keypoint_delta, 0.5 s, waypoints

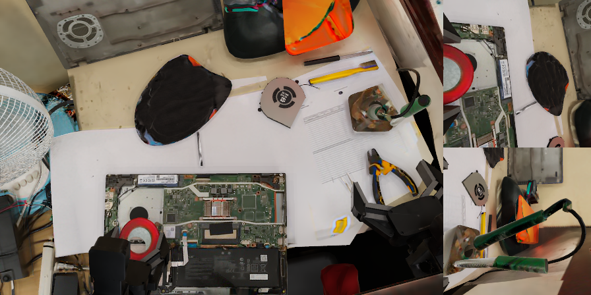R 261 717 149, -29 28 91, 95 -1 31, 107. L -138 768 40, 9 69 72, 99 0 -13, 70. Camera 825, 0 97 25, 100 0 0

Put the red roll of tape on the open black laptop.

L493511469492502498516502498
